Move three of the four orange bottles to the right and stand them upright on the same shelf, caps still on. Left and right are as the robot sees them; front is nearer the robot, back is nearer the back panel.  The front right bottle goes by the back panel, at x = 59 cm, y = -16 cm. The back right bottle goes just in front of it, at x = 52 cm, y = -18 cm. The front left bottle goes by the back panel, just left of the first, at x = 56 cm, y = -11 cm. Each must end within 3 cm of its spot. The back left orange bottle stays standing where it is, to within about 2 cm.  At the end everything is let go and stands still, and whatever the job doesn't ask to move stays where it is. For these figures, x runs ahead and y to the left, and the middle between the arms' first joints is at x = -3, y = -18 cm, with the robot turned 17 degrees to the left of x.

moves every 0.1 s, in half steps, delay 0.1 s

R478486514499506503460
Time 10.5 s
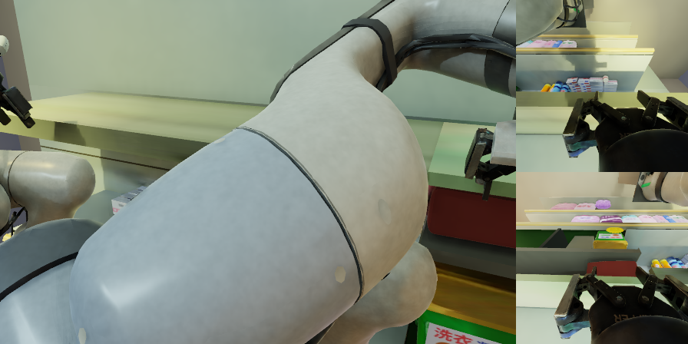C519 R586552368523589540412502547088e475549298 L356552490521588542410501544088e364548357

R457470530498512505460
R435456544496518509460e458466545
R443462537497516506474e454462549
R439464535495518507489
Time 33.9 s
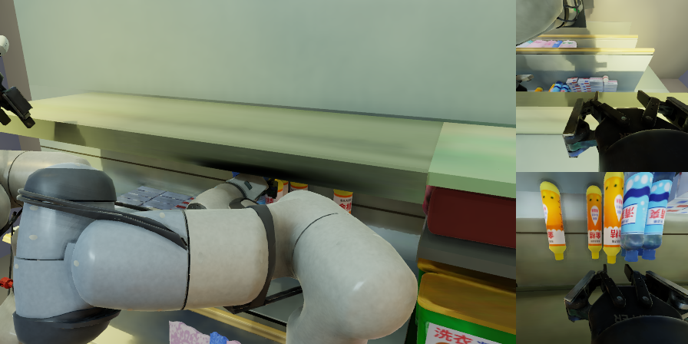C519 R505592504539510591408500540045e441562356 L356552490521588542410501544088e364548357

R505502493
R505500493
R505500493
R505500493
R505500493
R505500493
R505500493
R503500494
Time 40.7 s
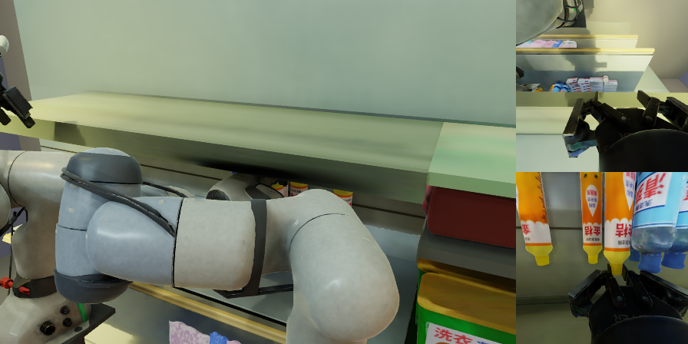C519 R515589521541508591409501541028e442563378 L356552490521588542410501544088e364548357

R584464444506524499490
R593470440506526499490
R571472451506520499490
R574470465509520500490
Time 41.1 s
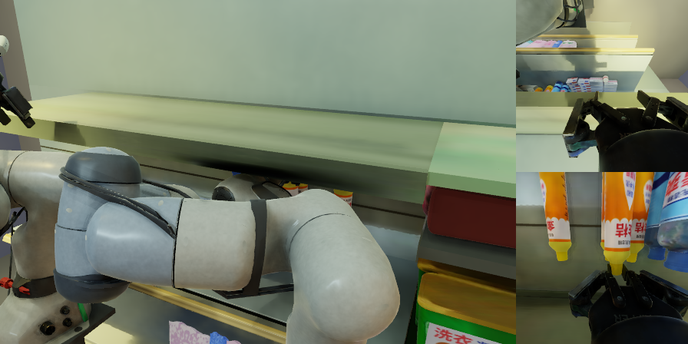C519 R527589515550509586414502550028e442563378 L356552490521588542410501544088e364548357

R581470478509522500490
R567470485509518500490
R577468500509518500490
R577470509509518500490
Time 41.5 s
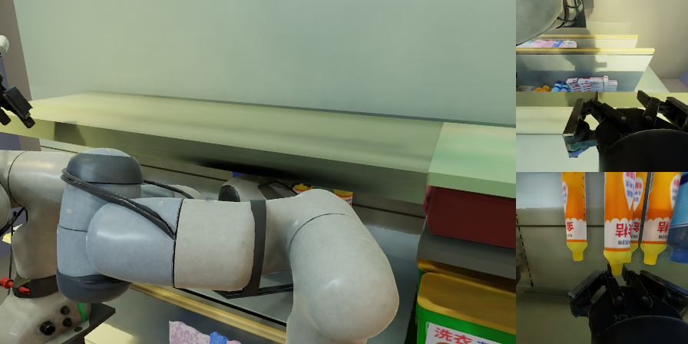C519 R536589513557509582418502557028e443563380 L356552490521588542410501544088e364548357

R566472513509516500490
R555474518508514498490
R544476520508510498490
R530486514508508498490
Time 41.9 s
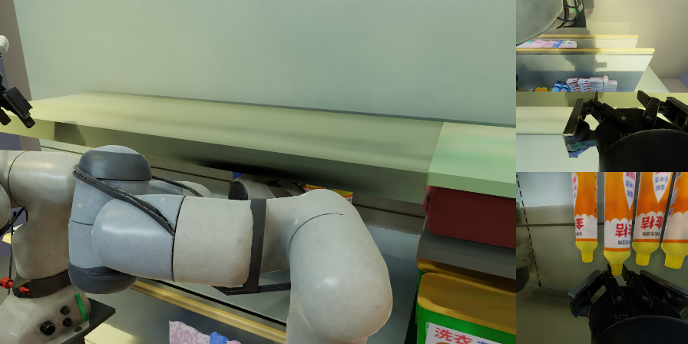C519 R545588515562509578422501562028e444564385 L356552490521588542410501544088e364548357

R520496508508506498490
R513500502508504498490
R507504501508502498490
R506502499508502498490
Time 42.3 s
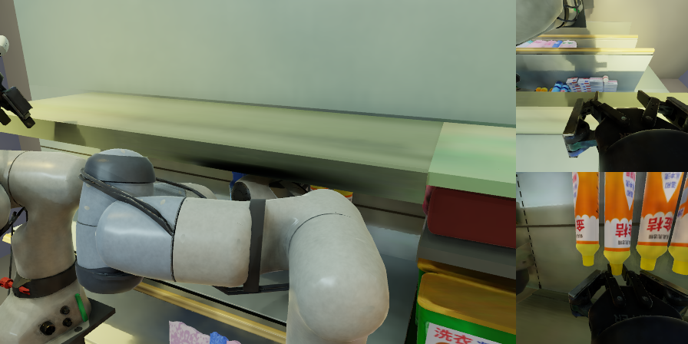C519 R546590516563509577422502563028e445567388 L356552490521588542410501544088e364548357

R508500498509504500490
R508498498509504500490
R508496498509504500490
R508498498505502502490
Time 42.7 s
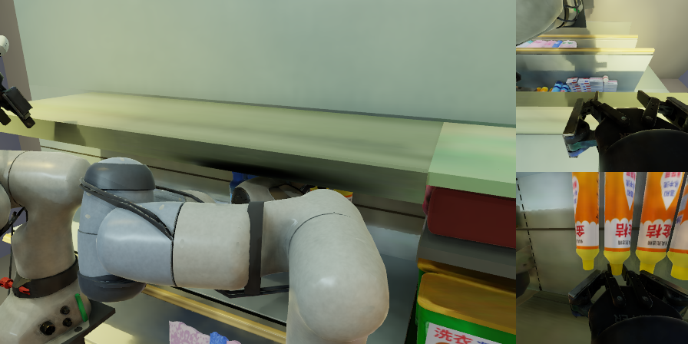C519 R546592516563508577423502563028e445570387 L356552490521588542410501544088e364548357

R507500496502502504490e502478508
R507500496501502506490e502474508
R505500497
R505500497
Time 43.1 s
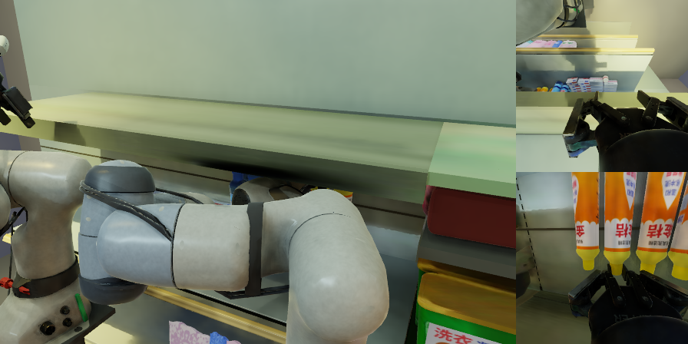C519 R546592516563508577423502563028e445570388 L356552490521588542410501544088e364548357

R505500497
R505500497
R504500498
R504500498
R504500498
R504500498
R504500498
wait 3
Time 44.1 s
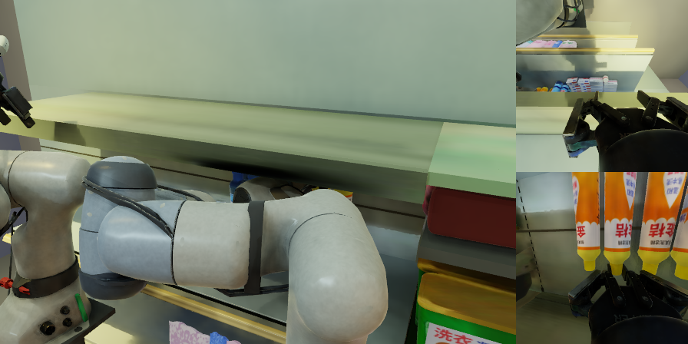C519 R548592516564509576423500564028e445568388 L356552490521588542410501544088e364548357

R496500500
R496500500
R496500500
hold
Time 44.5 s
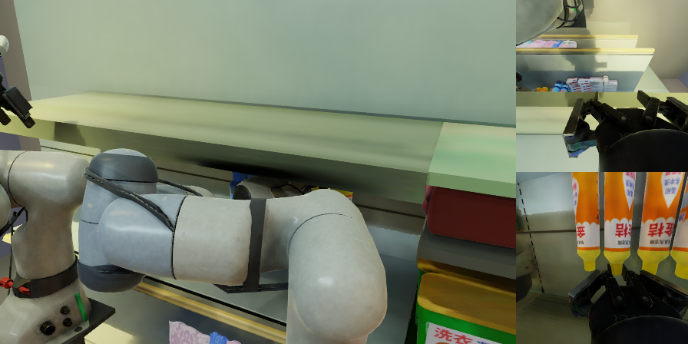C519 R547592516564510576423499564028e445566389 L356552490521588542410501544088e364548357

hold
R496500497501500497518
R495500496501500497518
R489500483501500497518
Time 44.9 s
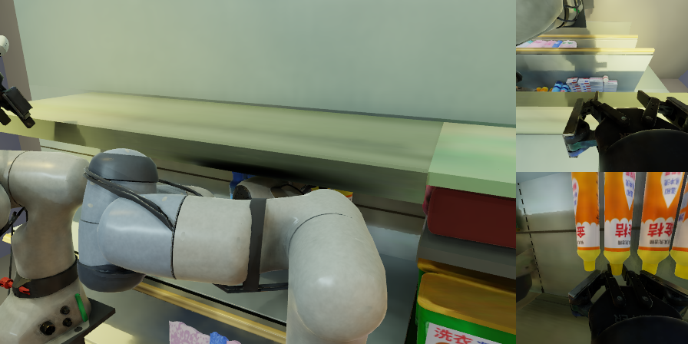C519 R547592516564510577423499564034e445566389 L356552490521588542410501544088e364548357

R481502472499500498512
R458508454498496496500
R438510438496494497500
R441512436496494497500
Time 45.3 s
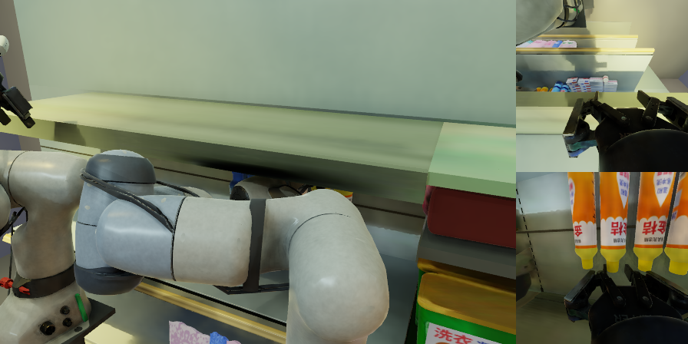C519 R543591515562509578422498562046e444566385 L356552490521588542410501544088e364548357

R438512456496492497500
R445510477496494497500
R454510495497494499500
R462510502497496499500e497500477
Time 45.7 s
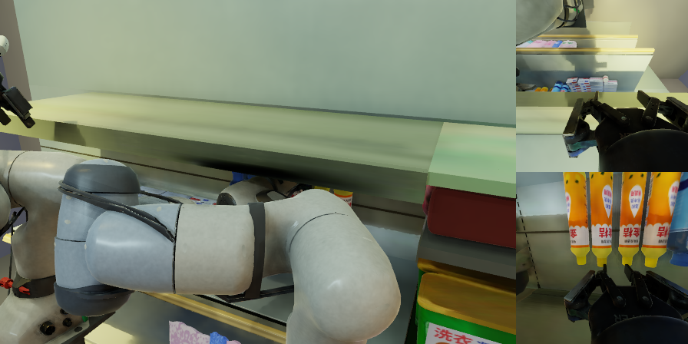C519 R532592512557509582418499557046e442567376 L356552490521588542410501544088e364548357

R478508501
R480512504496498500500
R480514506
R480514506496498500500
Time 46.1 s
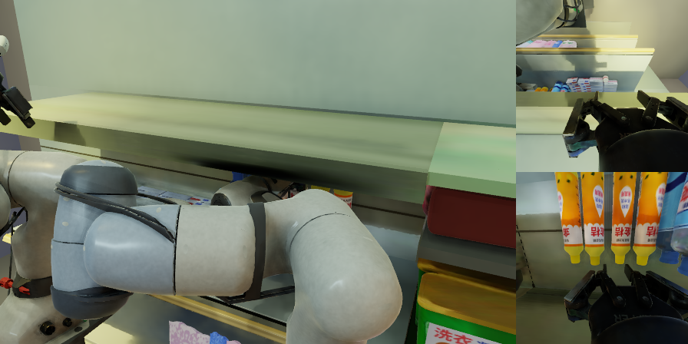C519 R528591513555508583417499555046e442566375 L356552490521588542410501544088e364548357

R482512505
R482512505496498500500
R482510505
R482510505496498500500
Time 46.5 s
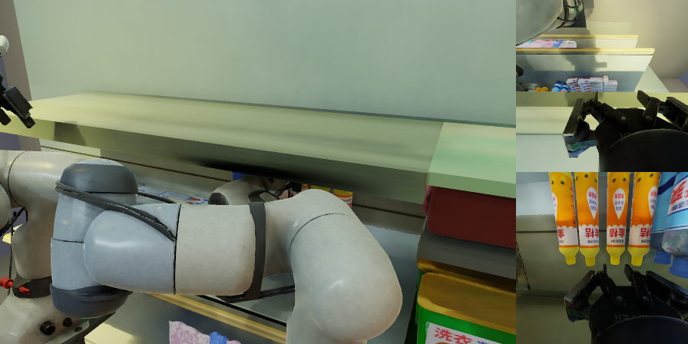C519 R526592514553509584416499553046e442566375 L356552490521588542410501544088e364548357

R488508502
R493508499
R496508497
R498506496
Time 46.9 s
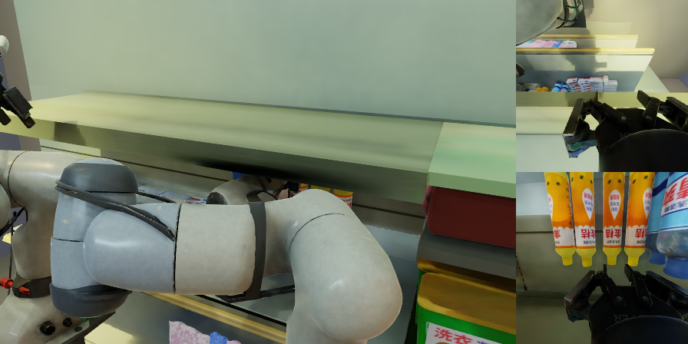C519 R524592515552509585415499553046e442566375 L356552490521588542410501544088e364548357

R498506496
R498506496
R498506496
R500508496
R500506496
R500506496
R500506496
R500506496
R500506496
R500506496
R515506519
R525504539
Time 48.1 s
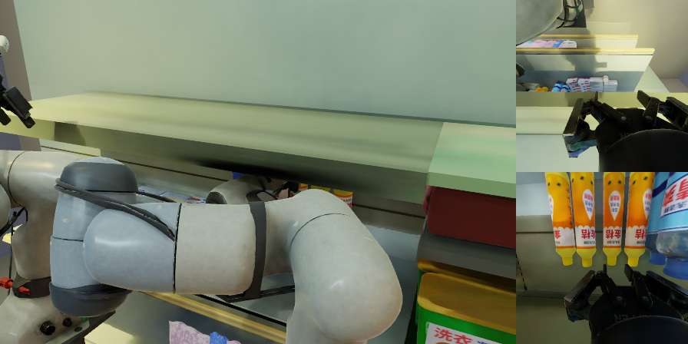C519 R524593515553510584415500553046e442565376 L356552490521588542410501544088e364548357

R534502552
R537500557
R534500556
R527500551
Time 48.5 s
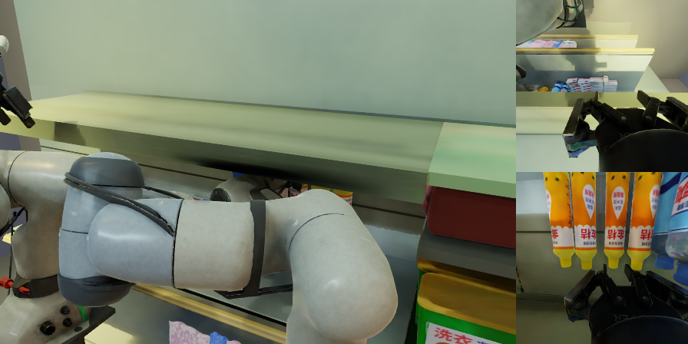C519 R528593520554510584416501554046e443565381 L356552490521588542410501544088e364548357

R521500543
R515502537
R512502532
R513502529
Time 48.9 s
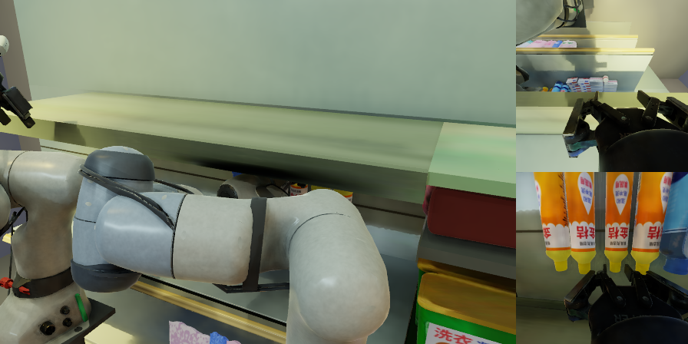C519 R531593525554510583416500554046e445565387 L356552490521588542410501544088e364548357

R513500529
R516500530
R511500526
R509500522
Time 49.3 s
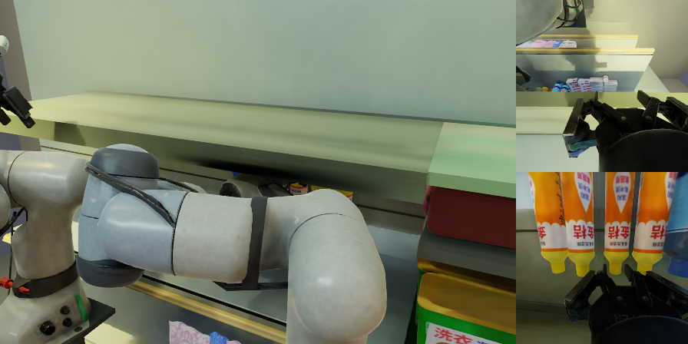C519 R532593527554510583416500554046e445564390 L356552490521588542410501544088e364548357

R507500517
R505502513
R504502512
R504502512
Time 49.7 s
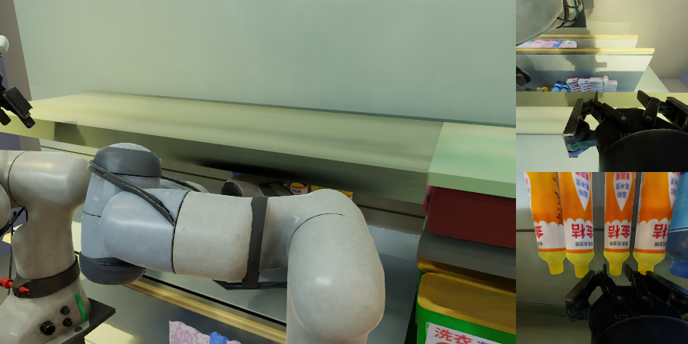C519 R533593528554510584416500554046e446564391 L356552490521588542410501544088e364548357

R504502512
R506502511
R506502511
R506502508
R503502505
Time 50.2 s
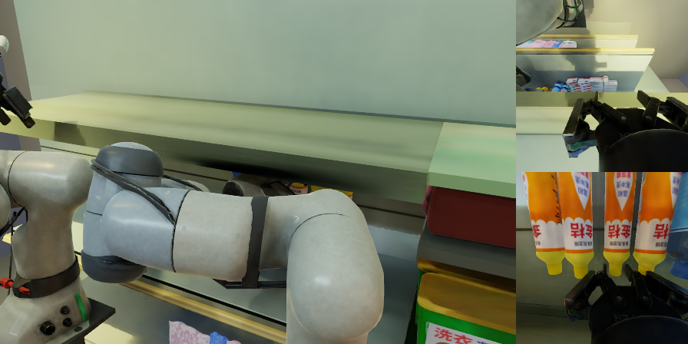C519 R533593529553510584416501554046e446564392 L356552490521588542410501544088e364548357

R500502504
hold
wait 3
R501502502501500502460
R503502501501500502460
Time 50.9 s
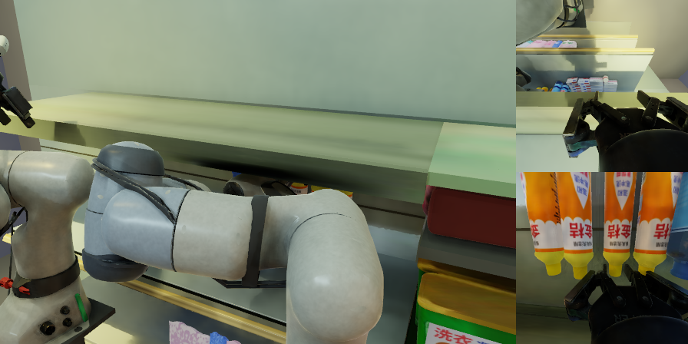C519 R533593529553510584415501553044e446564393 L356552490521588542410501544088e364548357

R501502502501500502460
R500502500501500502471
R500502500501500502472
R500502500501500502472
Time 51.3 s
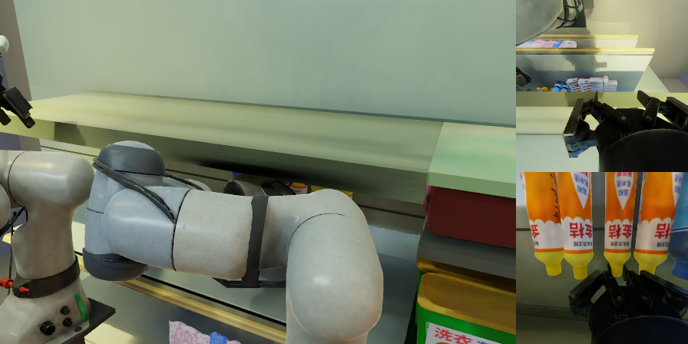C519 R533593529553510584415501553028e446564393 L356552490521588542410501544088e364548357

R500502500501500502472
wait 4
R500484500505500497490
R500466500509500495490
R497454486509500495490
R494444472509500495490
R489444445509500495490
R487448416507502496490
R492456391507506496490
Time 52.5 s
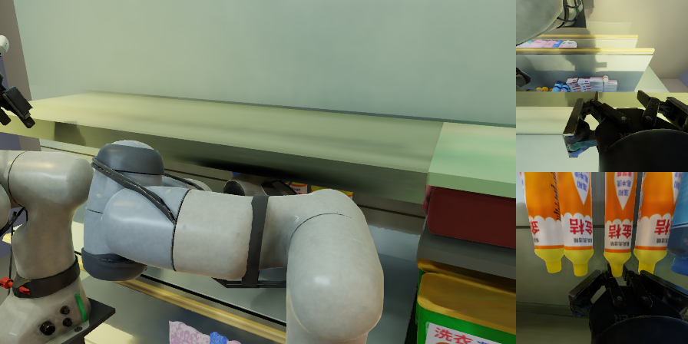C519 R532591527553509585415501553028e445563390 L356552490521588542410501544088e364548357

R500460376507508496490
R504464396508508498490
R527466402508512498490
R546464408508516498490
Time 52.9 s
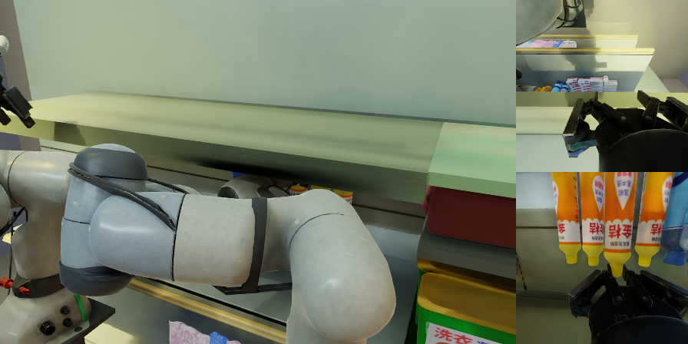C519 R531590514554510584416502554028e443562380 L356552490521588542410501544088e364548357

R545462426508514498490
R561460431508518498490
R572462435509520500490
R560462446511516499490
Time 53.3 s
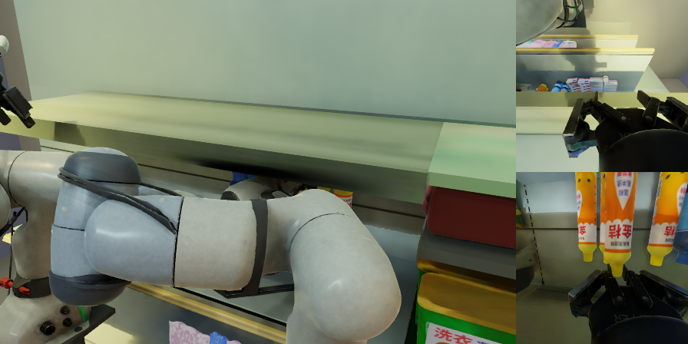C519 R539590506560510579420502560028e442562376 L356552490521588542410501544088e364548357

R566464449510518497490
R567464455510518497490
R560464464510516497490
R557462470510514497490
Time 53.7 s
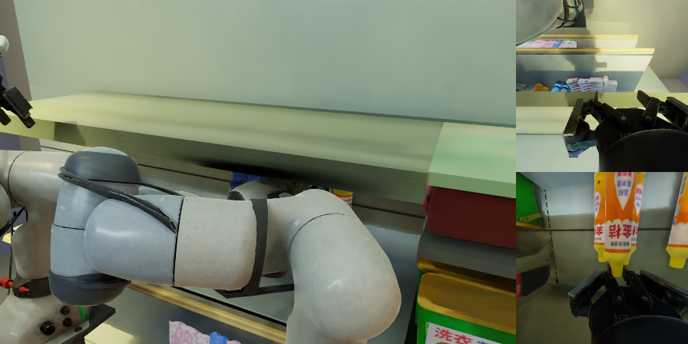C519 R547590501566510575425502566028e442562377 L356552490521588542410501544088e364548357

R553462472510512497490
R540474477510510497490
R528484481510506497490
R517488484510504497490
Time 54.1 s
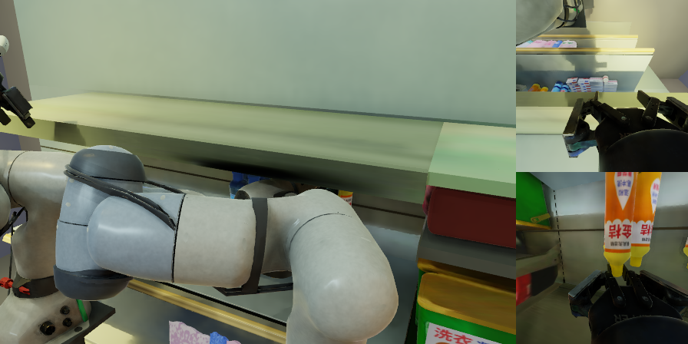C519 R553591499569511572427502569028e442562379 L356552490521588542410501544088e364548357

R510486488511502494490
R508482489511502494490
R507486492510502493490
R507492492510502493490
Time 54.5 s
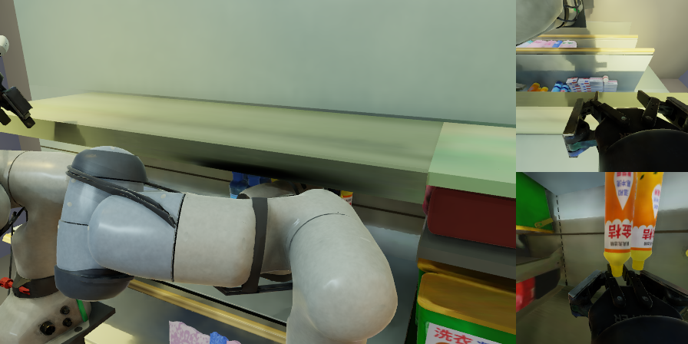C519 R553593498569511572428500569028e442563380 L356552490521588542410501544088e364548357

R505494493510502493490
R506496494506502494490
R504498495503500496490
R503498496
